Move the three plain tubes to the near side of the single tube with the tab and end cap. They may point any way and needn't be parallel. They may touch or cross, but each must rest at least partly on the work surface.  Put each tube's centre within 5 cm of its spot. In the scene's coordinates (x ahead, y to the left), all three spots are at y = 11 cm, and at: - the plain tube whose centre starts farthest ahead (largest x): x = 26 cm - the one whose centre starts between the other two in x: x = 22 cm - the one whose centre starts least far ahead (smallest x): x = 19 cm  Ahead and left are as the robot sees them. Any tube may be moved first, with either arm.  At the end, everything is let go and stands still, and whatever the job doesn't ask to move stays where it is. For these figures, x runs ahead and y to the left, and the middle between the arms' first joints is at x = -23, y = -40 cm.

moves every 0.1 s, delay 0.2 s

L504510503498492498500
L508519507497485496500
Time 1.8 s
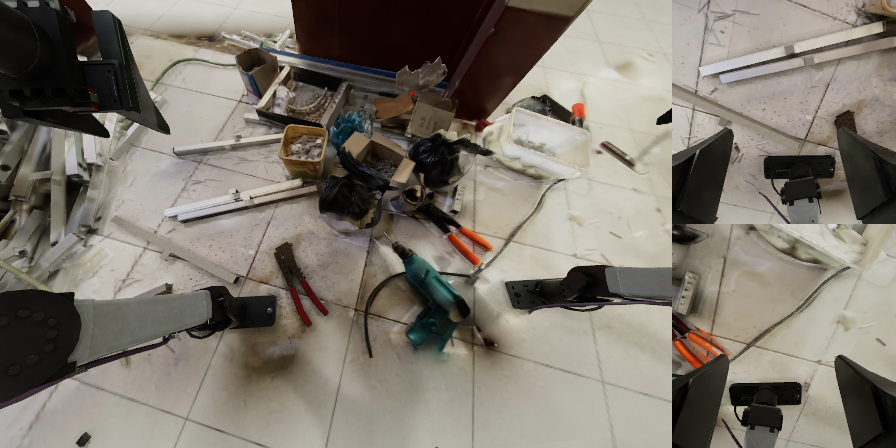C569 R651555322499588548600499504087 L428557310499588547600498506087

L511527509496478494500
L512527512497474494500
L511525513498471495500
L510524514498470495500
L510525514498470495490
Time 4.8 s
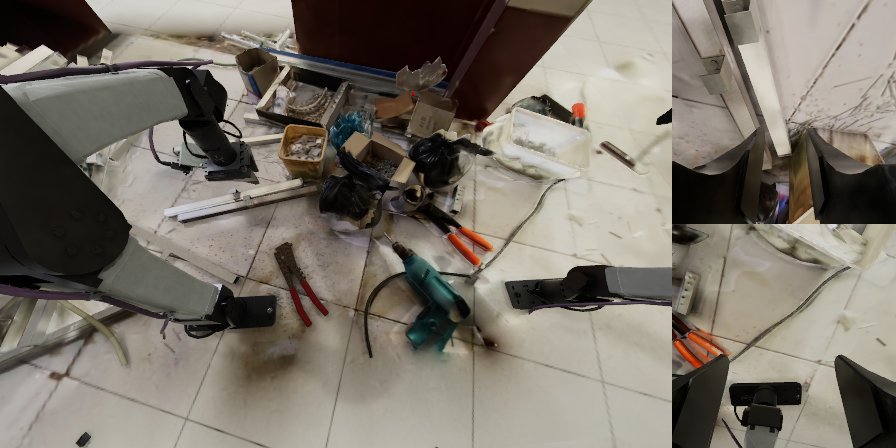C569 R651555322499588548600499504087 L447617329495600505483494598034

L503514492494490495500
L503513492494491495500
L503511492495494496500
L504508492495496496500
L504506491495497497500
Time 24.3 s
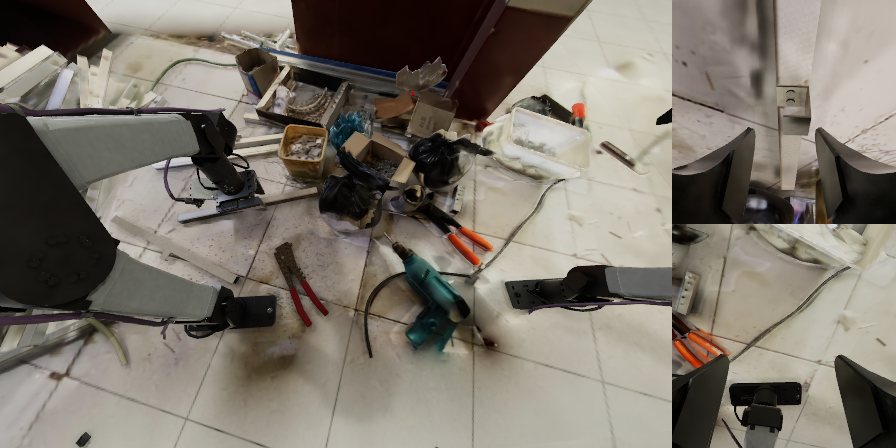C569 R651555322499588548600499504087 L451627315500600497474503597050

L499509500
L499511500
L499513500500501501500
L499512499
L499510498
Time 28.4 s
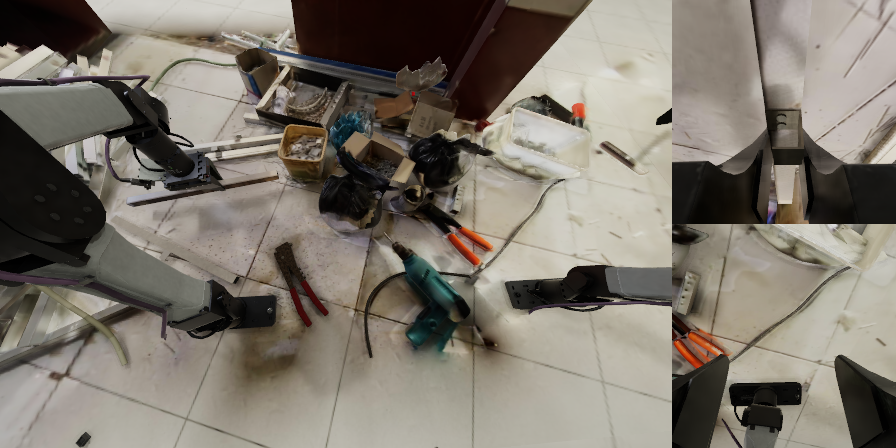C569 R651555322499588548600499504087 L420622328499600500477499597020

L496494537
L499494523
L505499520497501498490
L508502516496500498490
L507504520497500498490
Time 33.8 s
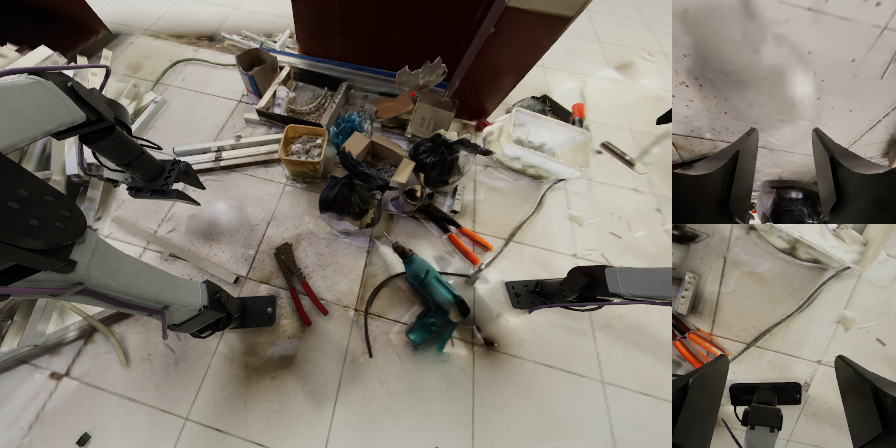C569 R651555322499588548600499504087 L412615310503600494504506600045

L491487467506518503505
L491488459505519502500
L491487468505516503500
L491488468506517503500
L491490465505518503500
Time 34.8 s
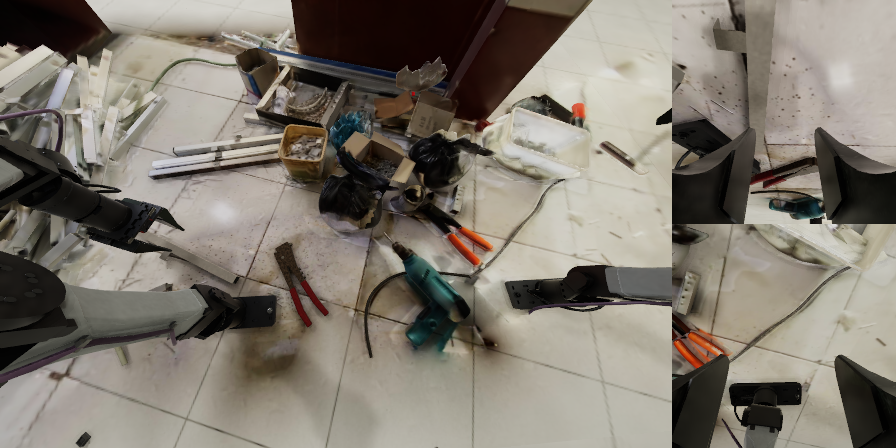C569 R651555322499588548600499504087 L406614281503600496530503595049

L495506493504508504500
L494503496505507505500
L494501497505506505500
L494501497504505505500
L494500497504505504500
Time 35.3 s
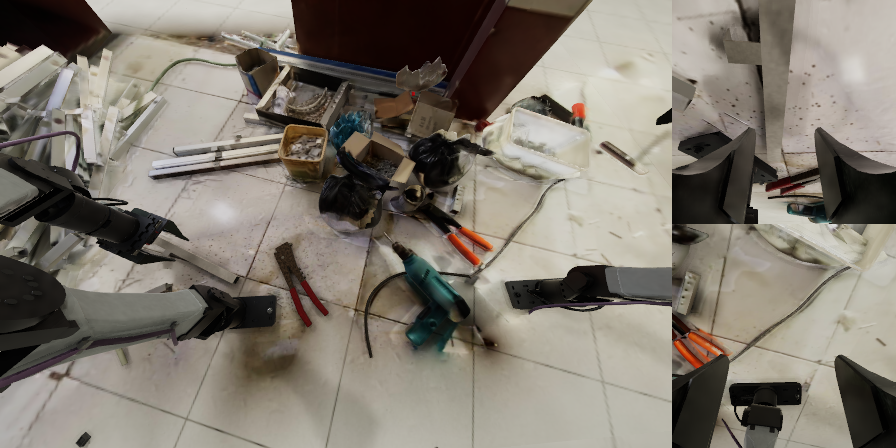C569 R651555322499588548600499504087 L406620278504600495536503593049

L494500497504505504500
L494499497504505504500
L496497498504504504500
L496495499503504504500
L496494500503504504500
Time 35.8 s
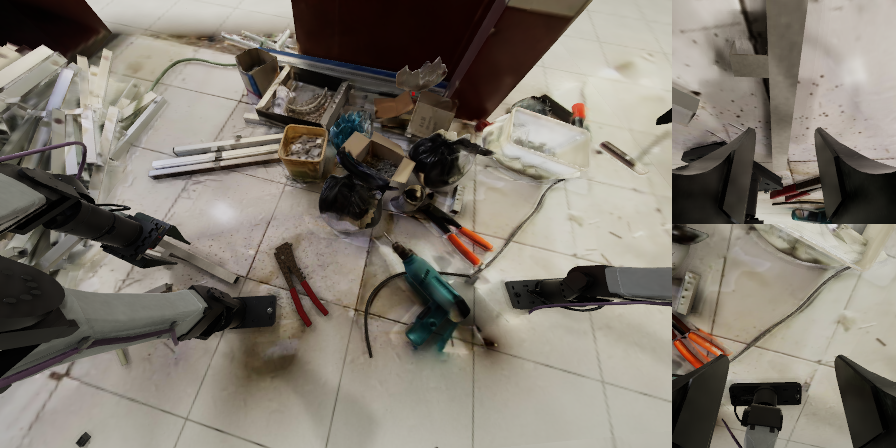C569 R651555322499588548600499504087 L405623276503600496537502593049

L496493500503504503500
L497493500503504503500
L497493499503503503500
L497493499503503503500
L497493499503503503500
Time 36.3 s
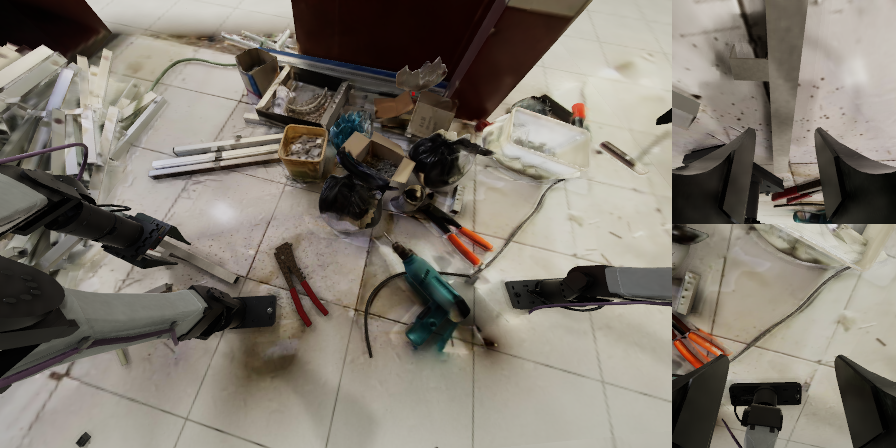C569 R651555322499588548600499504087 L405623276503600497538502593049

L498493500503503503500
L498493500503503503500
L498493500503503503500
L498493500503503503500
L498493500503503503500
L498493500503503503500
L498494500502502502500
L499497499
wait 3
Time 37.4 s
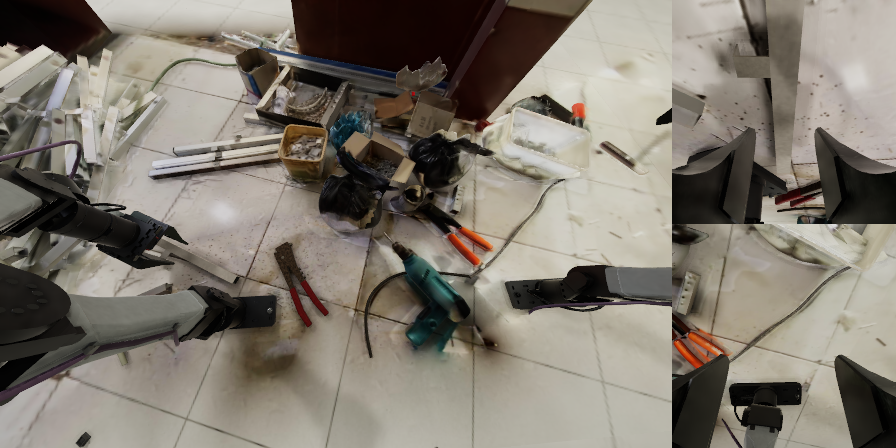C569 R651555322499588548600499504087 L404621276500600499540501592049

hold
L501507500
L501513500500501500500
L501517500
L499517501
L498516502
L498513502
L498513502
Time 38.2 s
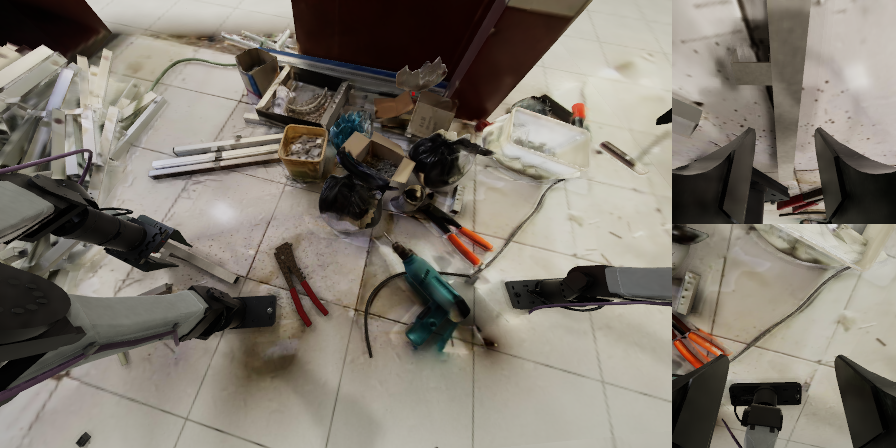C569 R651555322499588548600499504087 L405625275500600499540501592049

L498513502
L499515501
L500516500
L500513500
L500509501
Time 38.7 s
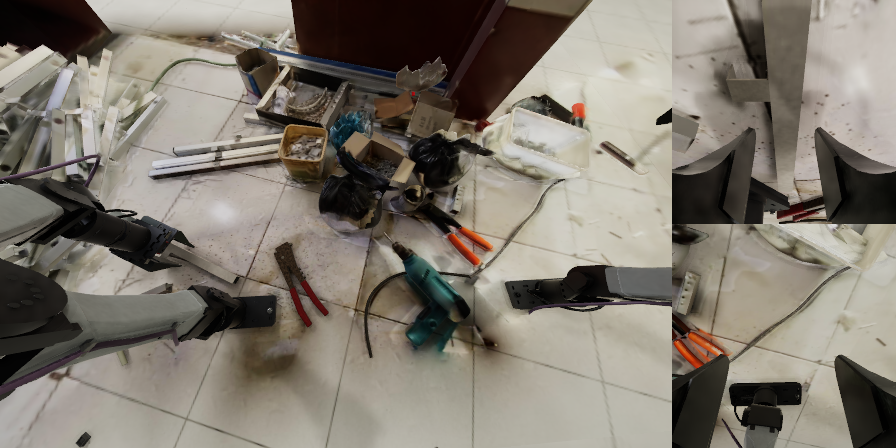C569 R651555322499588548600499504087 L405628276499600500540501591049

L499507501
L500506500
L501506500
L501506500
L501506500
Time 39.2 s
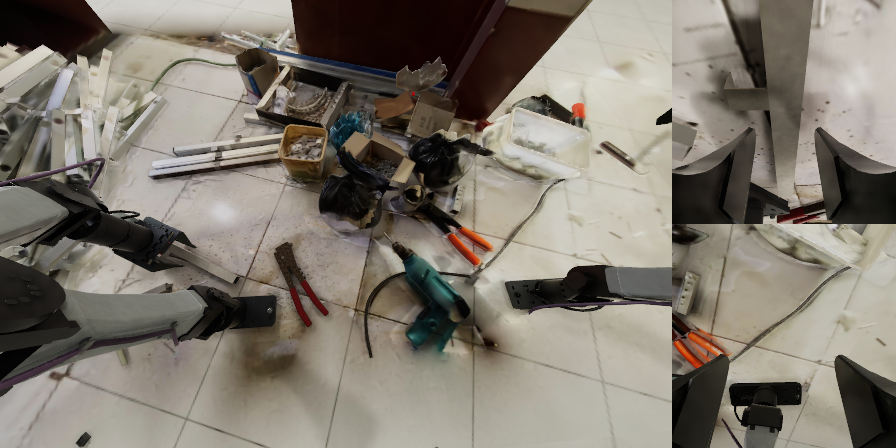C569 R651555322499588548600499504087 L404629276499600500541500591049

L501506500
L501506500
L501506500
L501505500
L500502500
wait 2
L500501500500501500460
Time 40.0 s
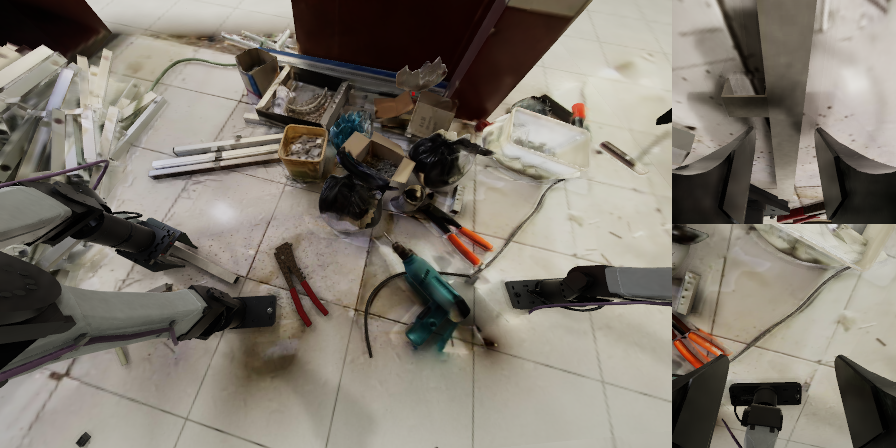C569 R651555322499588548600499504087 L404631276500600499541501591049

L500501500500501500460
L500501500500501500467
L501500500500501499482
L501500500500500500481
L501501500500500499481
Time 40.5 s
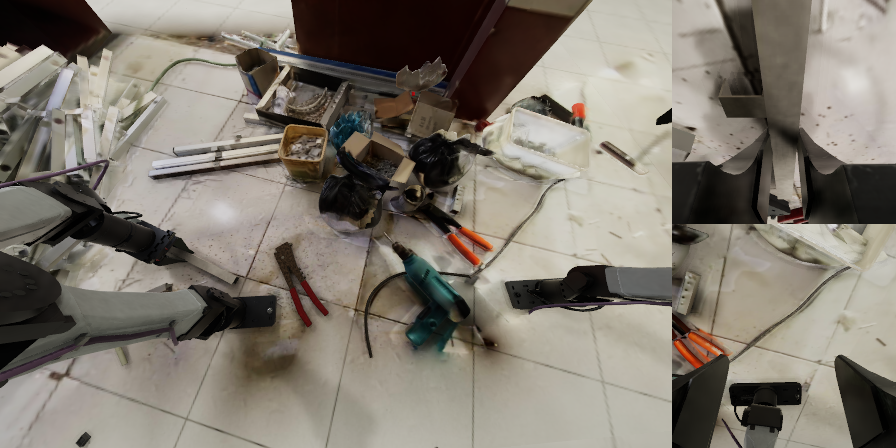C569 R651555322499588548600499504087 L404631276500600499541501591020

L500485499
L500469499
L504459512500497500490
L507452526500494500490
L513463536500490500490
L517476540499486499490
L519489538498482498490
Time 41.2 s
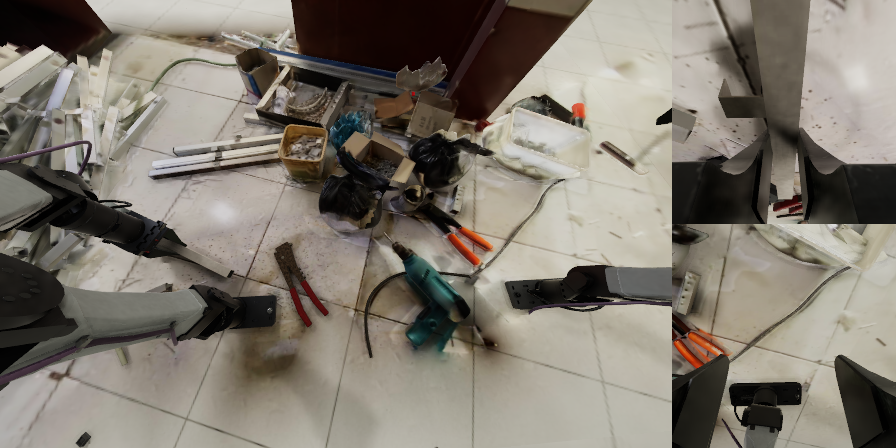C569 R651555322499588548600499504087 L404622281499600500541500591020

L515495528497483497490
L513495530498482498490
L511494535499482499490
L512494543499482499490
L510494534499484499490
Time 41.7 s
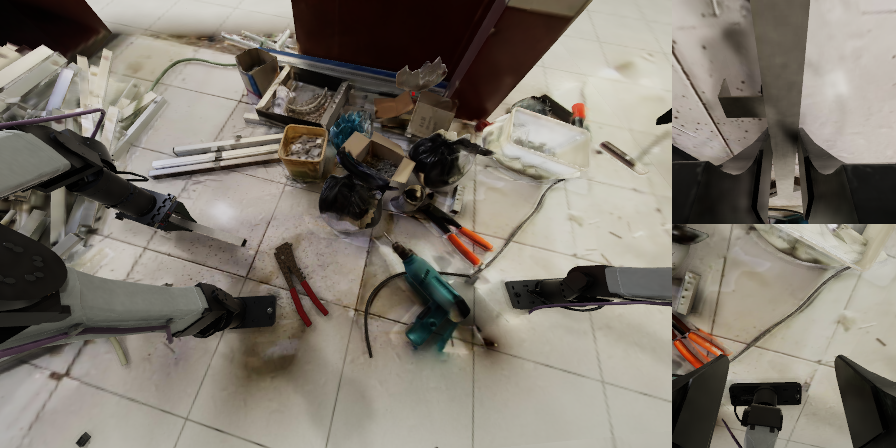C569 R651555322499588548600499504087 L409620297499600500526500596020

L510494534499483499490
L511494535499482499490
L513494543499482499490
L512495534499485499490
L512495532498484499490
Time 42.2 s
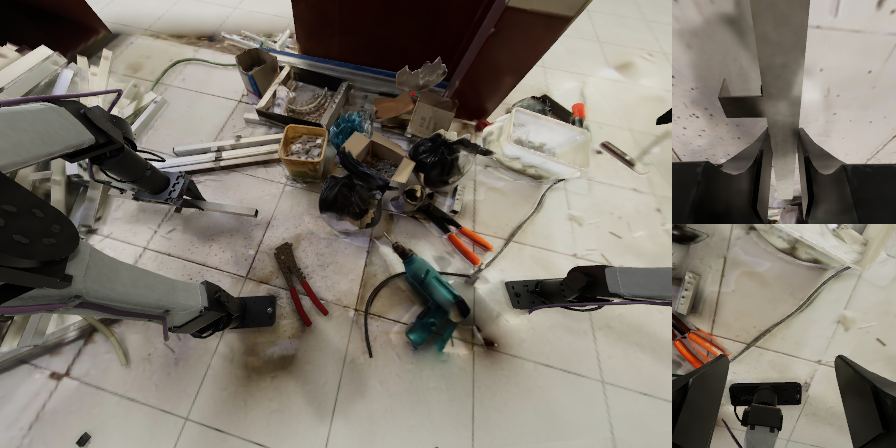C569 R651555322499588548600499504087 L412621313499600501511500599020

L511495534498483499490
L512495541498482499490
L511495532498485499490
L511499529498485499490
L510502525497486499490
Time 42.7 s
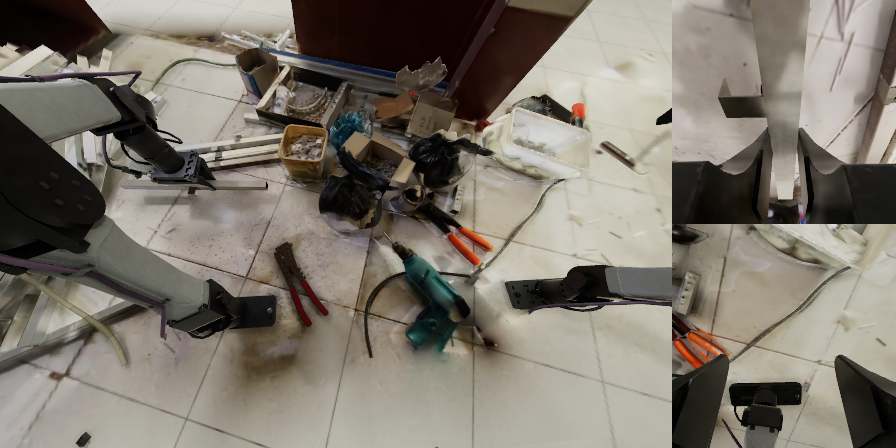C569 R651555322499588548600499504087 L416622329499600502496498600020

L510504527497487499490
L510504524497489499490
L507500515498491499490
L505502507498493499490
L503504502498495499490
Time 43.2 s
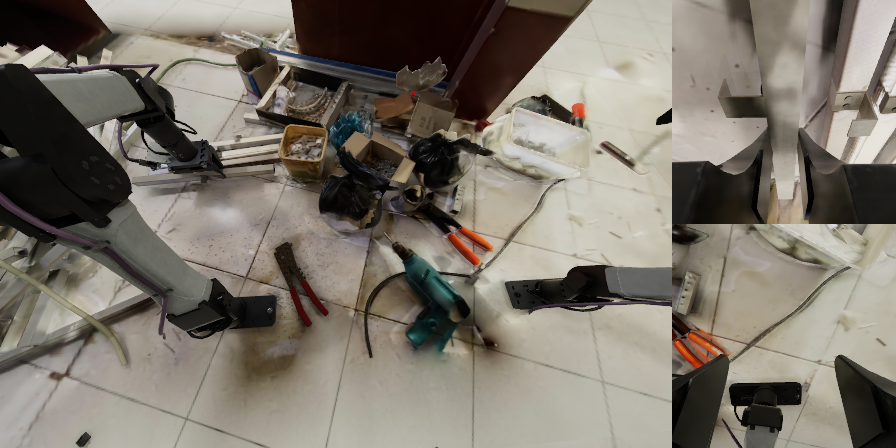C569 R651555322499588548600499504087 L418626339499600501484499599020

L503507501498496499490
L503509501498497499490
L503509502
L503510502
L503511502
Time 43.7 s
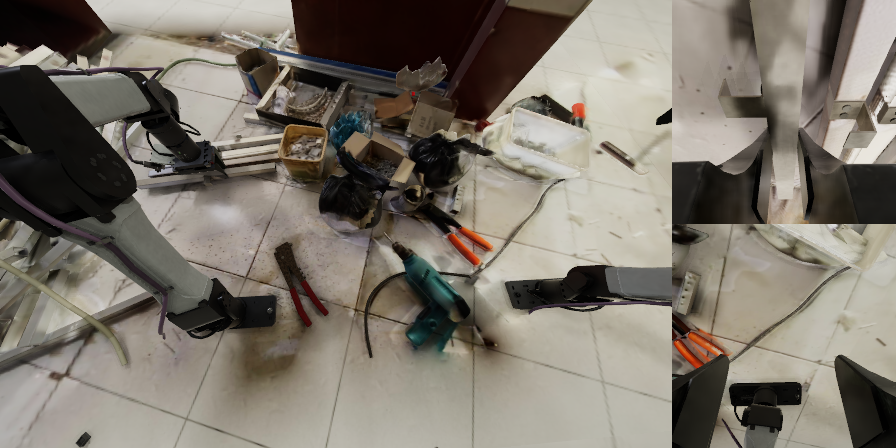C569 R651555322499588548600499504087 L418627339500600500482500598020

L503511501
L503509501
L503506501
L503504501
L503503501
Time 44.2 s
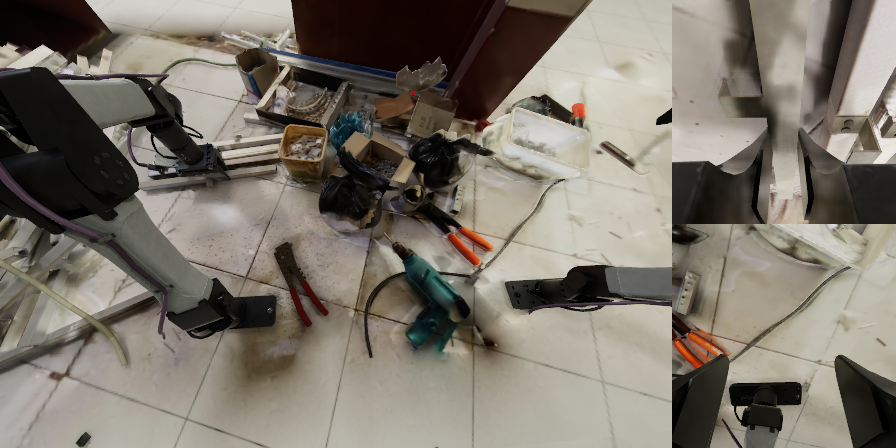C569 R651555322499588548600499504087 L418630339500600500481500598020

L503503500
L503503500
L503502500
L502502500
L502502500
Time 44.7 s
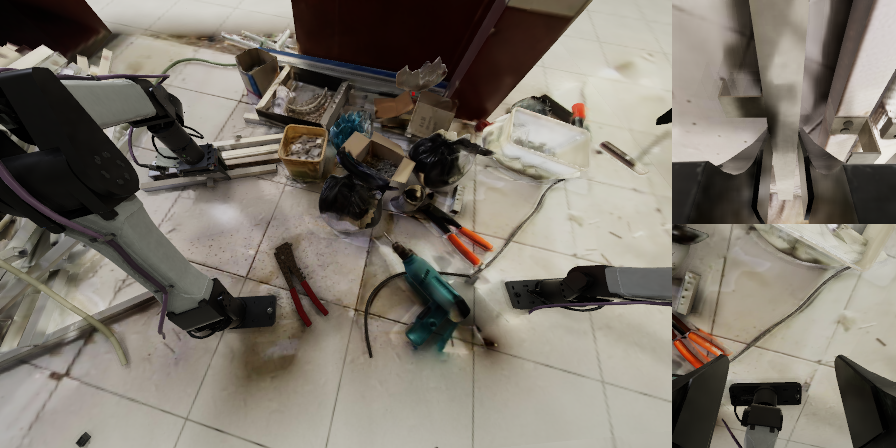C569 R651555322499588548600499504087 L419630339500600500480500598020

L502502500
L502502500
L502502500
L502502500
L502502500
L502502500
L502502500
L502502500499500500514
L501502499499500500513
L501502499499500500512
L499499499
L498498499
L498498499
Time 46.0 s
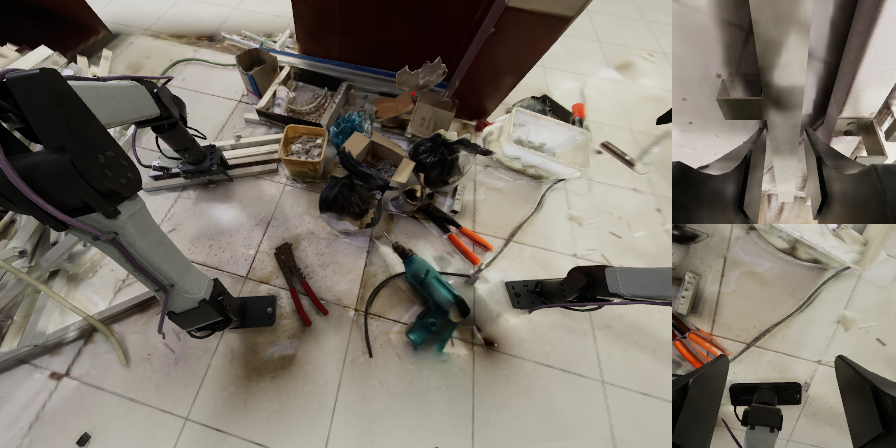C569 R651555322499588548600499504087 L420631340501600499480501598032

L498482499
L497465498
L497450498
L498438497
L500429480
L502422463
L501434464
L500450473
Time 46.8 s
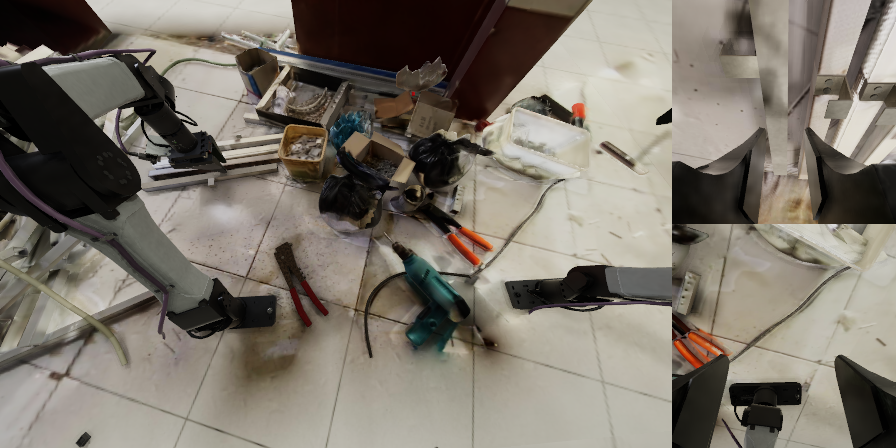C569 R651555322499588548600499504087 L420618339501600498479502598032

L498470482
L496481487
L496481490
L495482491
L495482491
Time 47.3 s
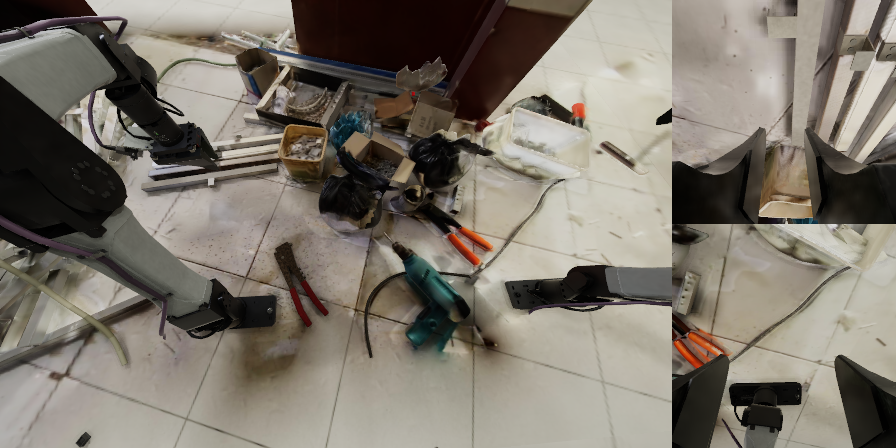C569 R651555322499588548600499504087 L421610335501600498479502598032

L495481492
L495481492
L495482492
L495482492
L495481492
L495482492
L495481492
L500500500500500500500
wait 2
L498498499
L498497499
L498497499
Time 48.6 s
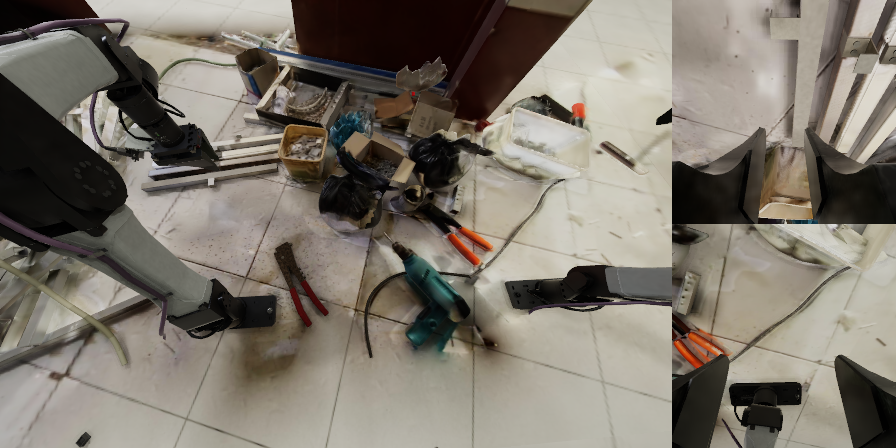C569 R651555322499588548600499504087 L421610335501600497478503598032

L498497499
L498497499
L498497499
L498497499
L498497499
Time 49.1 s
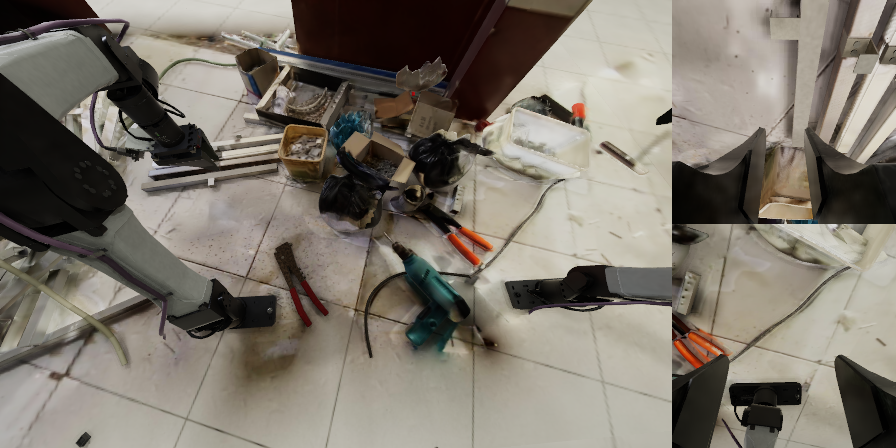C569 R651555322499588548600499504087 L421610335501600497478503598032

L499497500
L500497500
L500497500
L500497500
L499497500
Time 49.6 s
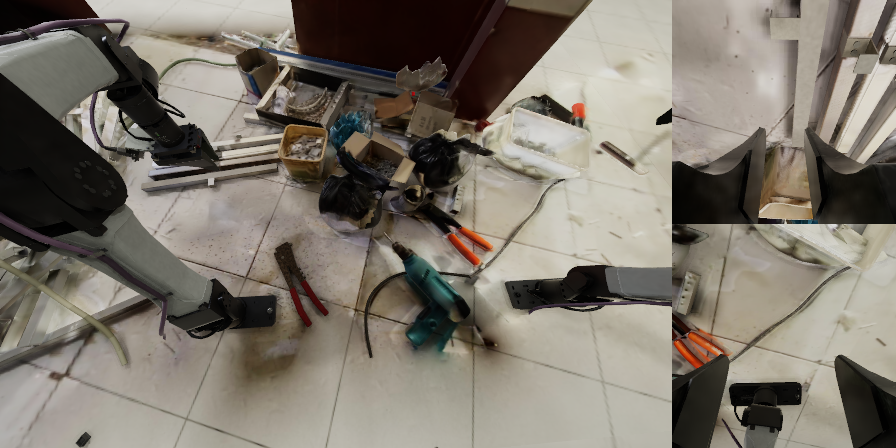C569 R651555322499588548600499504087 L421610335501600497478503598032

done
